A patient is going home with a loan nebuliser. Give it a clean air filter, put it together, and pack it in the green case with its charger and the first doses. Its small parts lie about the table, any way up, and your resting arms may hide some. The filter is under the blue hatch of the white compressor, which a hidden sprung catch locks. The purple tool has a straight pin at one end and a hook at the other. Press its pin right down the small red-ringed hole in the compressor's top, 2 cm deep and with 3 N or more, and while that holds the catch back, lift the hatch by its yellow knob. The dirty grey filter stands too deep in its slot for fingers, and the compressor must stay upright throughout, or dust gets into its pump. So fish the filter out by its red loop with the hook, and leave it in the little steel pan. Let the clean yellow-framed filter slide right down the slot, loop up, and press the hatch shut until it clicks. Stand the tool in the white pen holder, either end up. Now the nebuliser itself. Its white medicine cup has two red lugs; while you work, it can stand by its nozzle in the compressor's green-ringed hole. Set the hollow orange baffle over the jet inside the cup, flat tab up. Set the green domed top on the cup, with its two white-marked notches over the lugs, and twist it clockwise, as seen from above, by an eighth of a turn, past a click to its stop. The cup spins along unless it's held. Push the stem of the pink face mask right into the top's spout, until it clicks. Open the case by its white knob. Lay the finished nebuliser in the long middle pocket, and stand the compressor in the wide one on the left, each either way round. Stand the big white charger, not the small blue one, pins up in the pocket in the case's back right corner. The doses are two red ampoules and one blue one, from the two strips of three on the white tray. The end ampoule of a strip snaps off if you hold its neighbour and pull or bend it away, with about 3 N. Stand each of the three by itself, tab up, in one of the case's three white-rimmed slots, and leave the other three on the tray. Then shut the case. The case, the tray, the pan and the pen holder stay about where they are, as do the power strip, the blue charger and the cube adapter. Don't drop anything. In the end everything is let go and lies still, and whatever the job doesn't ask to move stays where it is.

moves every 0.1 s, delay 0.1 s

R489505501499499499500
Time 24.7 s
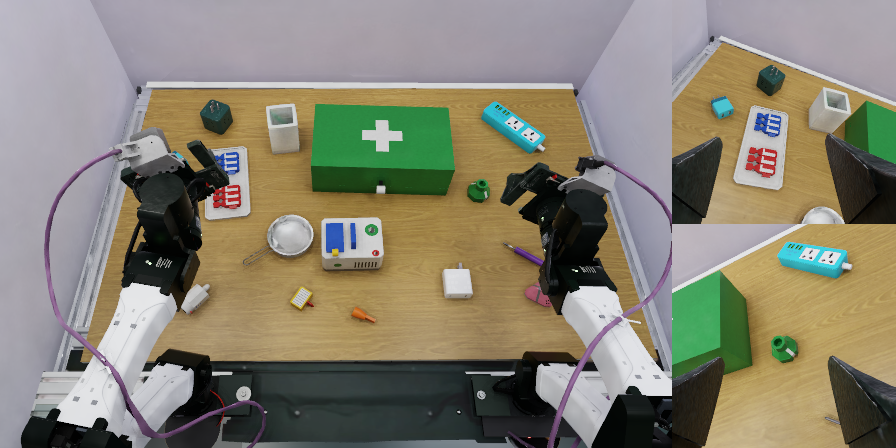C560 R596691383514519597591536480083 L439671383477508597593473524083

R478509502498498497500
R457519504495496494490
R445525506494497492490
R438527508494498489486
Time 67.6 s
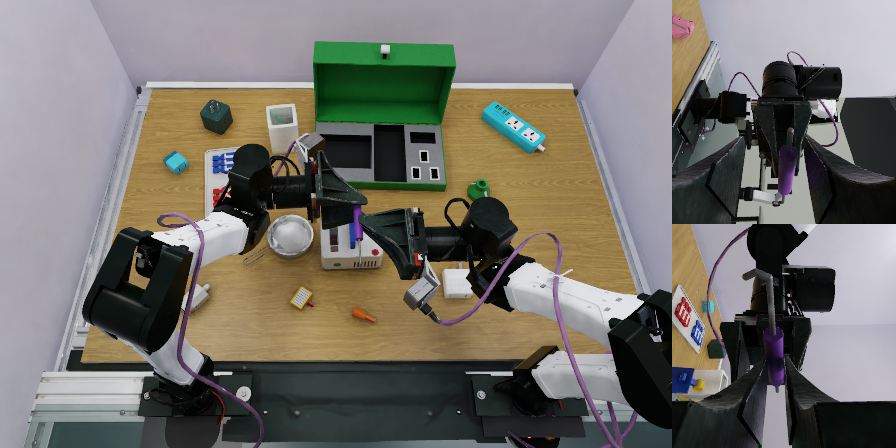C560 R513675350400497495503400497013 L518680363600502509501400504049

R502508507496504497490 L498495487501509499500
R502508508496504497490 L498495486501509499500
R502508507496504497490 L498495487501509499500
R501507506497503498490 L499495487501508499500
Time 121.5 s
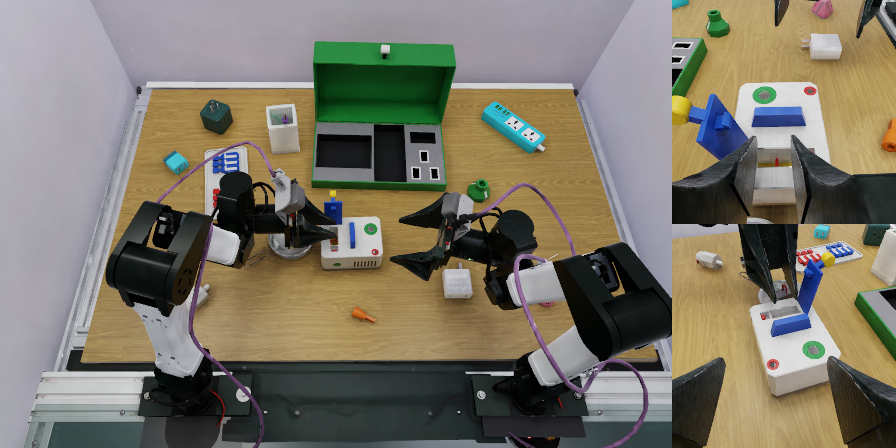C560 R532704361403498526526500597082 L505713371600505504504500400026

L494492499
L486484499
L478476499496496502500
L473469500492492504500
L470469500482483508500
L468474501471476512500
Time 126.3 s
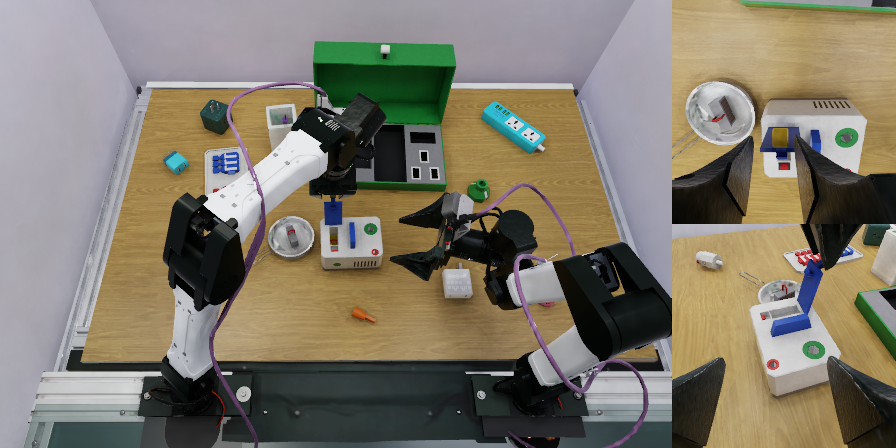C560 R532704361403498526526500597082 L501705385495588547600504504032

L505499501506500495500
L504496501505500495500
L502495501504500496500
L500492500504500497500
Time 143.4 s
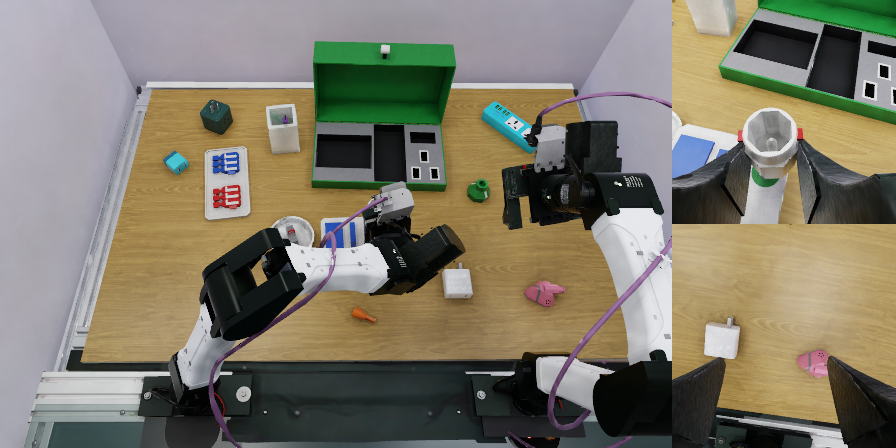C560 R589689365490582557598499518082 L523709379472516595596496529034

L496506495496500501490
L495510495496500502490
L495515495496501502490
L497515495496501502490
L497514496497501502490
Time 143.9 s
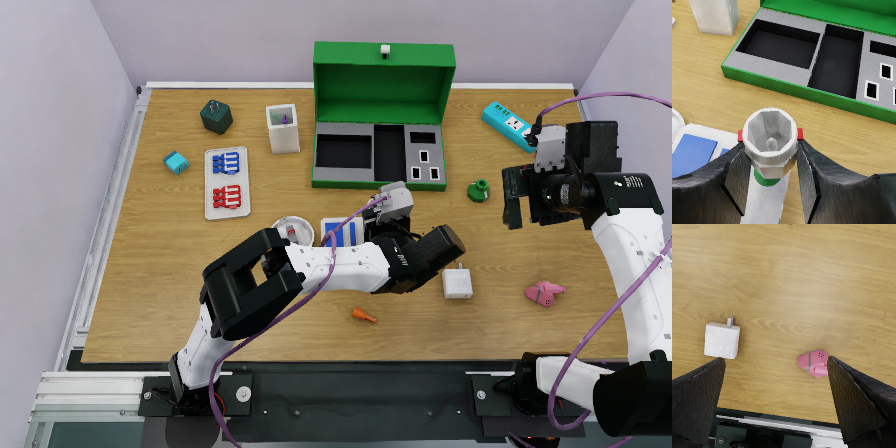C560 R589689365490582557598499518082 L522709379472516594595496529034

L497514496497501502490
L497513496497501502490
L497511496497501502490
L497511496497501502490
L497511496497501502490
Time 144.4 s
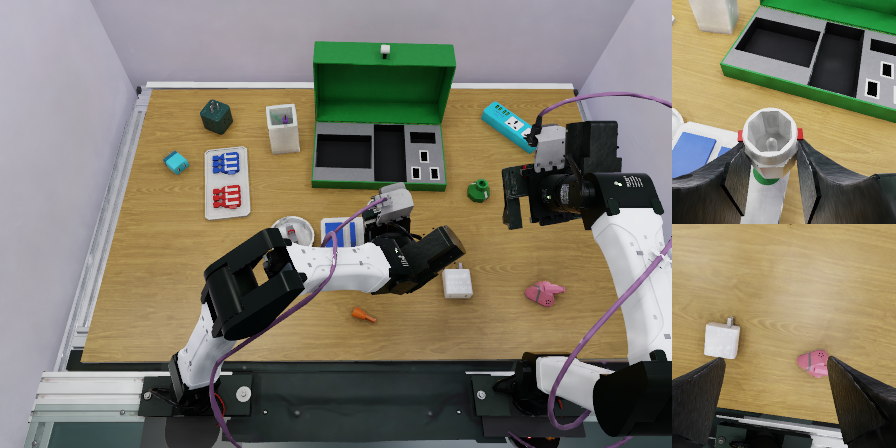C560 R589689365490582557598499518082 L522709378472517594595496529034

L497510497497501502490
L497509497497501501490
L498507498
L499503499
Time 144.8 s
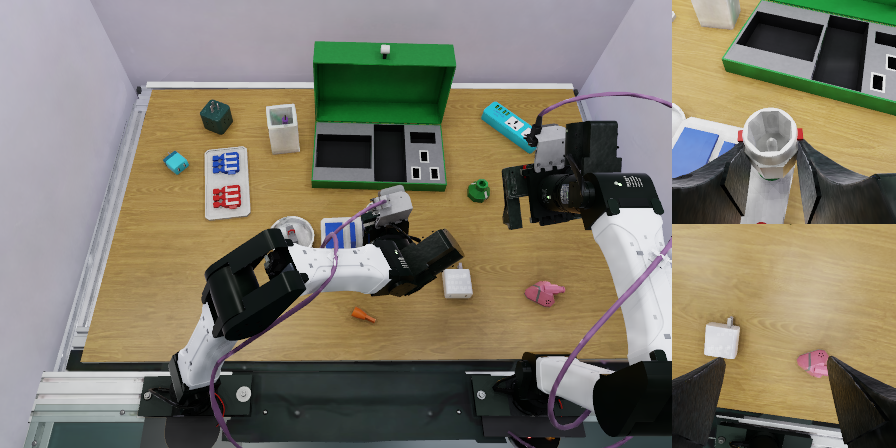C560 R589689365490582557598499518082 L521712378472518594596498529034

hold
hold
hold
hold
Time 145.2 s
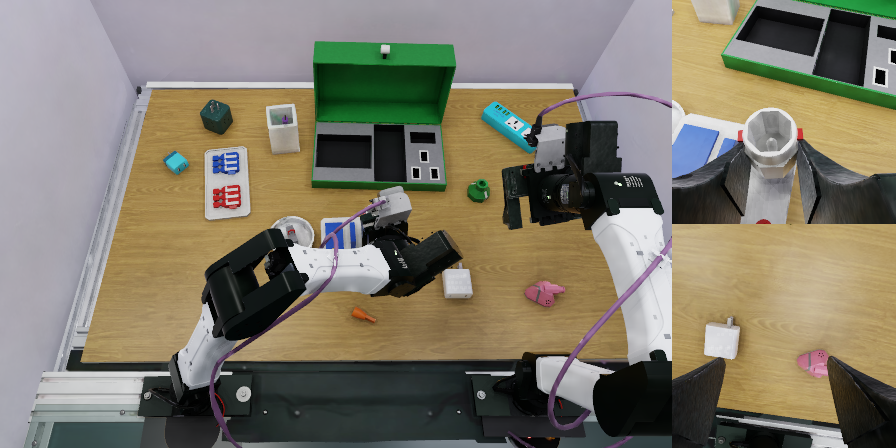C560 R589689365490582557598499518082 L521712377472519594596498529034

L500502500500500501490
L500505500
L500508500500500502490
L500510500499500503490
L501512501500500501490
L501512502501500500490
L500511501
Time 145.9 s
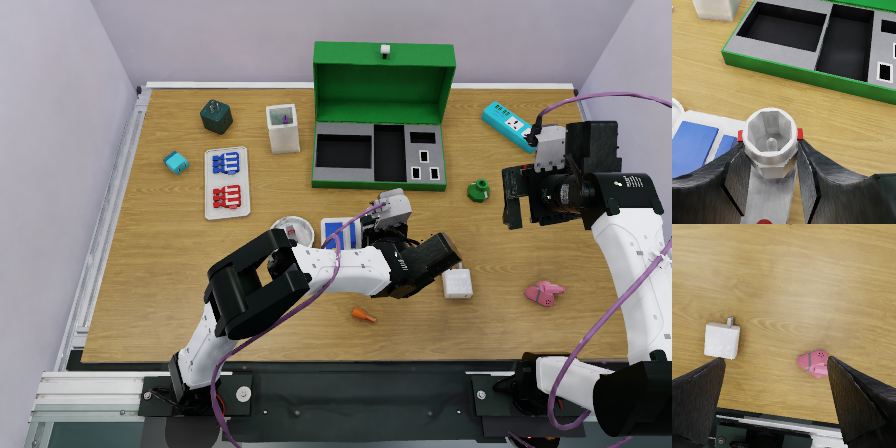C560 R589689365490582557598499518082 L521714377472519594596499529034

L500510501
L501505501
L501501501
hold
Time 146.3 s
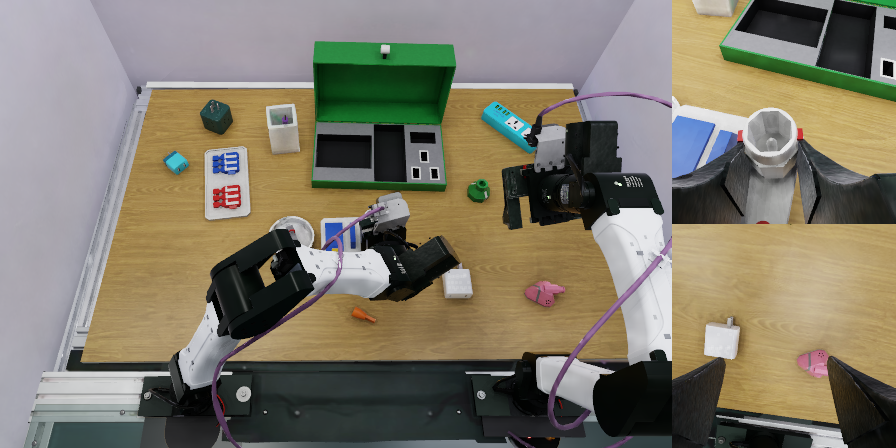C560 R589689365490582557598499518082 L521717377472519594596499529034

hold
hold
L501500501500500500514
L501500501501500500512
L501500501501500500512
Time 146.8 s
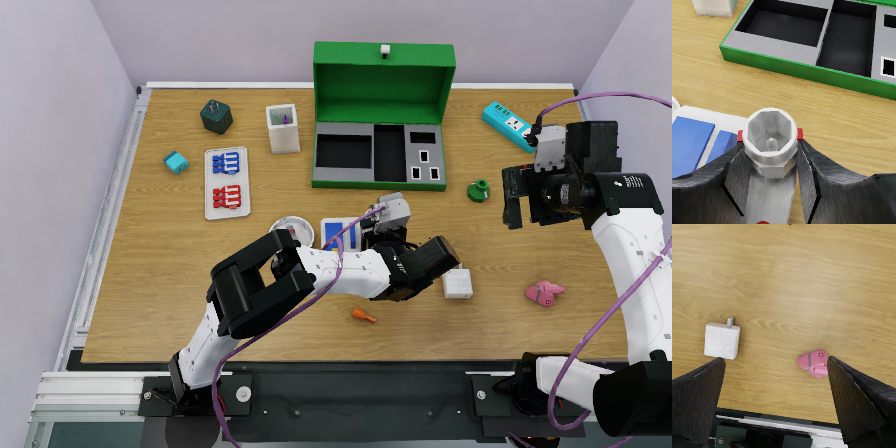C560 R589689365490582557598499518082 L521717377472519594596500528045

hold
hold
hold
L501498489
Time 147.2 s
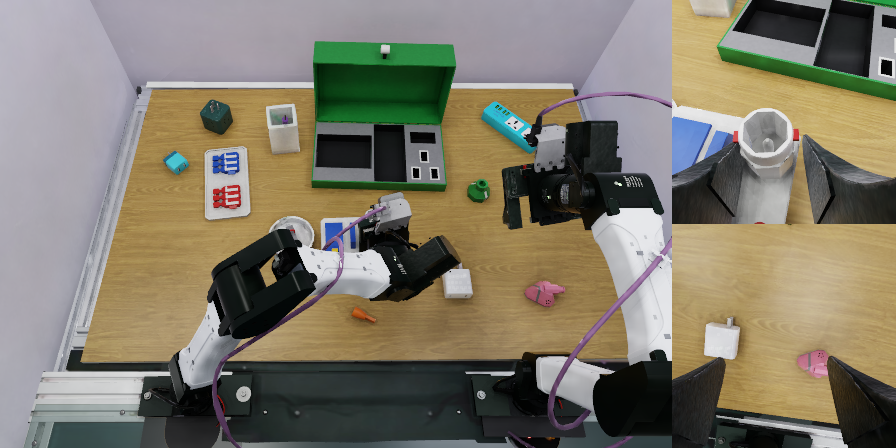C560 R589689365490582557598499518082 L522717378473518594596499528045

L505496479
L509492466
L512486459500499500500
L507479456492500508500
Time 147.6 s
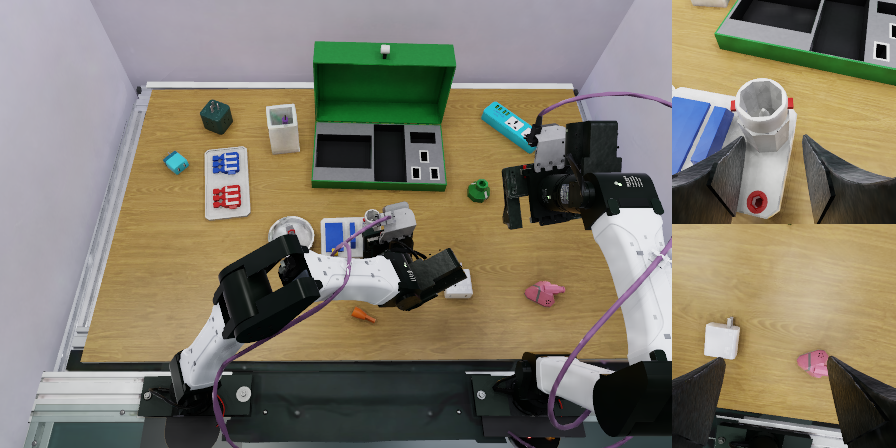C560 R589689365490582557598499518082 L527718370475521595597499526045

L497475456485502518500
L488477459473505530500
L484483462463508537500
L482492467457512541500
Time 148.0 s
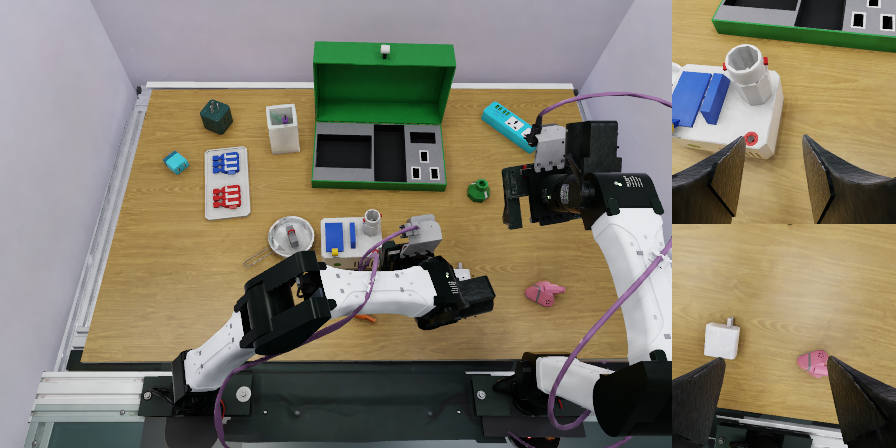C560 R589689365490582557598499518082 L531710357476535591596521517045

L480499470454516544500
L481503470452522543509
L483503470452526541509
L486502470452531537513
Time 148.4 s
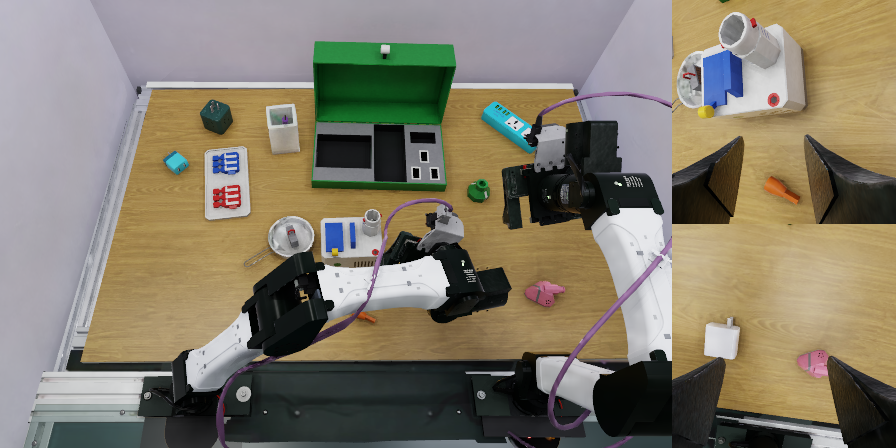C560 R589689365490582557598499518082 L529711350475557578584553489054

L487500471453534533507
L488499473453538529512
L490498473454541525507
L492496473455544520512
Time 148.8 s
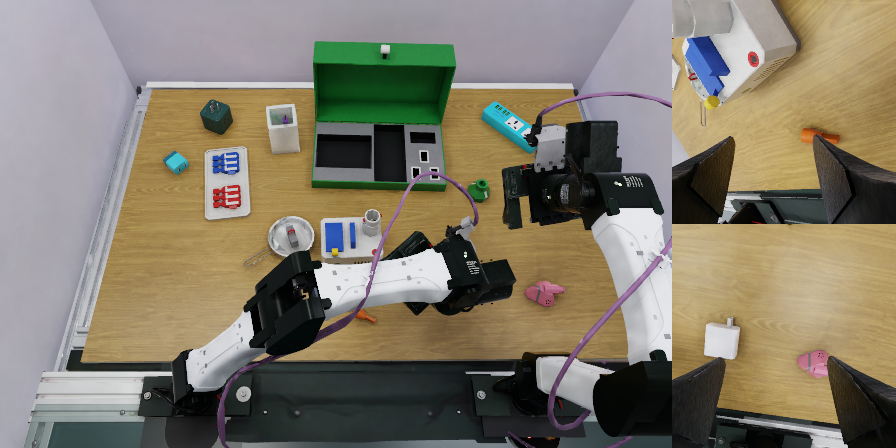C560 R589689365490582557598499518082 L527713344477578558554560441067

L494493472456546516507
L495492472458548510512
L495491472459550505508
L494497473462548501507
